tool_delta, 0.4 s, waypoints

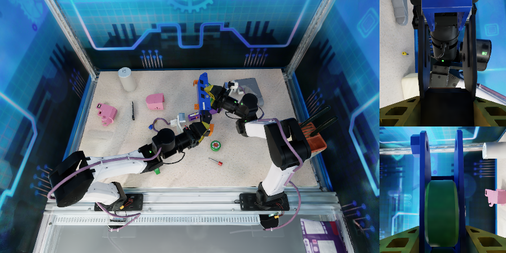R 57 702 561, -88 -14 46, -14 99 3, 33. L 50 708 390, 84 9 53, 13 -99 -5, 40. Camera 951, -1 87 49, 100 2 0

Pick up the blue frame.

R500500500500500500487 L503502501500498498487
